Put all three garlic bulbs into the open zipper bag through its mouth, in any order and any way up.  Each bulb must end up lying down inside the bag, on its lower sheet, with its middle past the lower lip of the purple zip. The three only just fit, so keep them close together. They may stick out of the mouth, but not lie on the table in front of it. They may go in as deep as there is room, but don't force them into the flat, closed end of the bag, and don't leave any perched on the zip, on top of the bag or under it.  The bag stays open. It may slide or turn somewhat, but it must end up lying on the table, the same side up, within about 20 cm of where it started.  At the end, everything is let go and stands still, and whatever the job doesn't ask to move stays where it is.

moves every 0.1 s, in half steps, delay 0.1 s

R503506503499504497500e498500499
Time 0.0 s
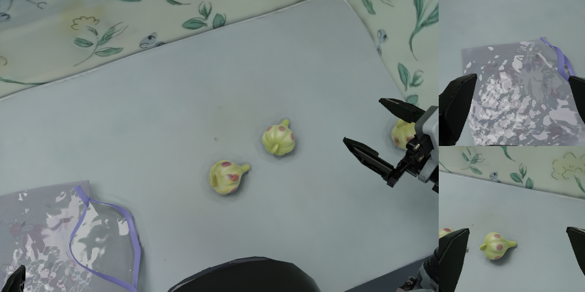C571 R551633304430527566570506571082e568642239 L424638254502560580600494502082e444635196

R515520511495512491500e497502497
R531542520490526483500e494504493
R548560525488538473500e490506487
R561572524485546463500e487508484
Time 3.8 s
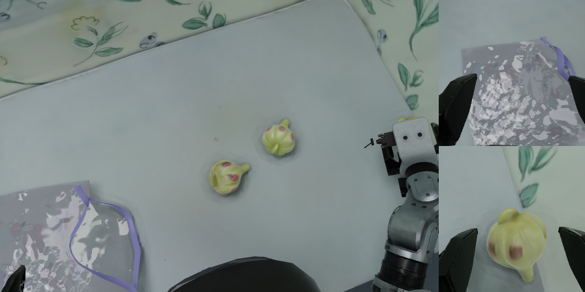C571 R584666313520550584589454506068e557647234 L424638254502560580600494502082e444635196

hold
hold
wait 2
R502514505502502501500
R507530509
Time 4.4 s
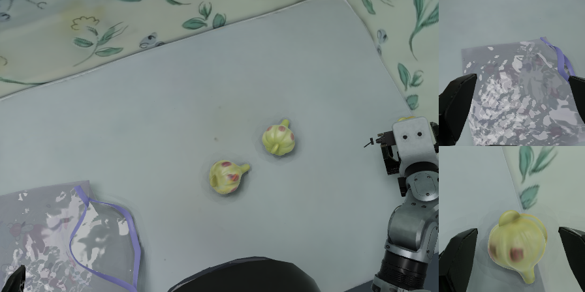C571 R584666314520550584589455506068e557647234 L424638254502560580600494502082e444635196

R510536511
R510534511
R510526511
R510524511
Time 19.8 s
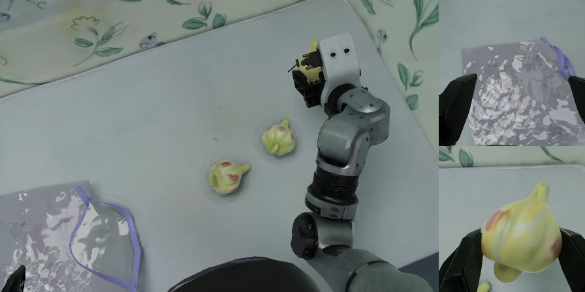C571 R532649336469555578593498538055e536640264 L424638254502560580600494502082e444635196

R314474468511418496500e493494506
R301480441509410495500e493494506
R300492412507406494500e493494506
R312504385503404493500e492496503
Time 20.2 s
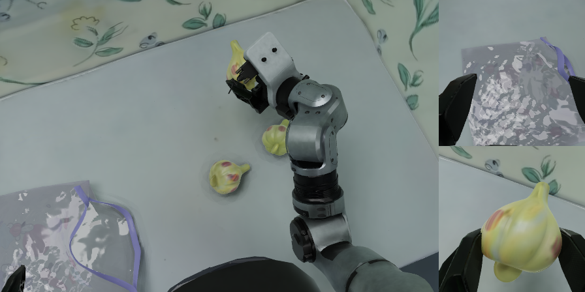C571 R499646328436553556562493578055e535639264 L424638254502560580600494502082e444635196

R331516362499404493500e492496503
R355526346495408491500e492496503
R384534339492412488500e492496503
R413538338490418487500e492496503
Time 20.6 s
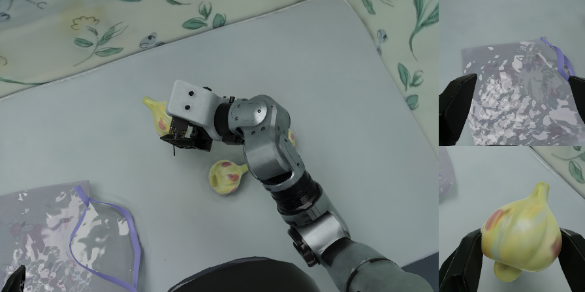C571 R473650303419558511510494599055e534638265 L424638254502560580600494502082e444635196

R440540350488428488500e493496501
R462538366488438488500e496498500
R476530388489450491500e496498500
R488522416490464493500e496498500
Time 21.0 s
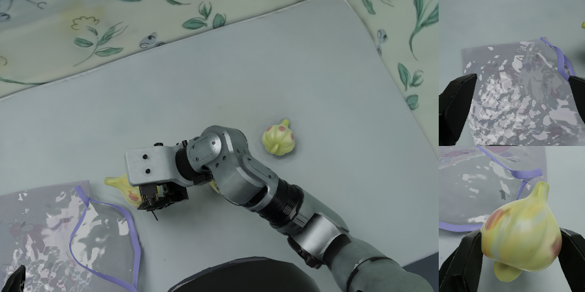C571 R465658278427564476470501595055e533638265 L424638254502560580600494502082e444635196

R493510449493478497500e496498500
R494500478496490500500e496498500
R495494496
R495492502
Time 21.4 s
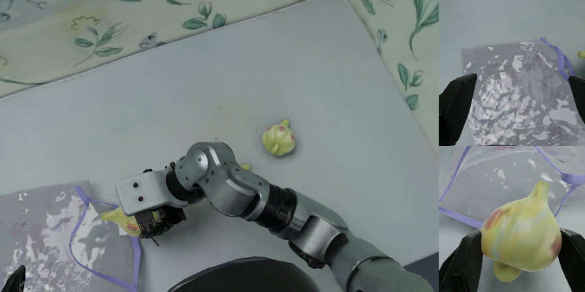C571 R465660272432566467461505592055e533638265 L424638254502560580600494502082e444635196

R494492504
R494492504
R494490504
R496492505
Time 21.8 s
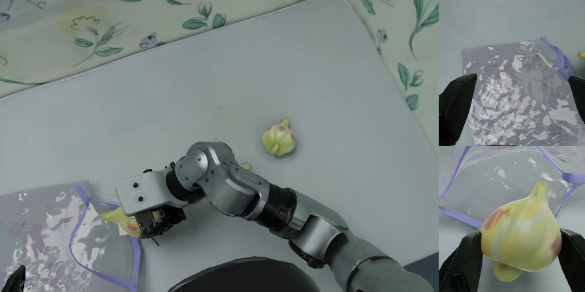C571 R465660272432565467461505592055e533638265 L424638254502560580600494502082e444635196

R497494503
R497496501
hold
hold
